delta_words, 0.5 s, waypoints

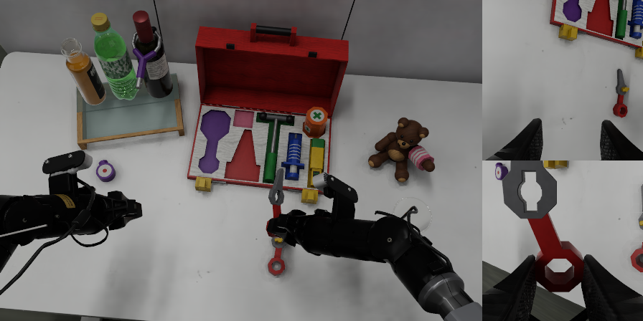R 67 779 239, -65 69 32, 71 70 -8, 32. L -185 728 252, 45 84 32, 88 -47 -1, 40. Camera 954, 0 91 42, 100 0 0

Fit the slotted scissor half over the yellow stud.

R right 8 down 40 away 14 tipaway 15 ccw 34 tipright 20 close 32 L left 102 down 2 away 10 tipaway 18 cw 2 tipleft 25 open 1
